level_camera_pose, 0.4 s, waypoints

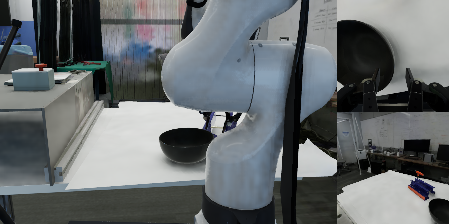R 140 254 813, -17 98 5, 95 18 -26, 46. Camera 358, 0 25 97, 100 0 0
R535563453483598505595518474046

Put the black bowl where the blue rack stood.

R533575454483598505595518474046
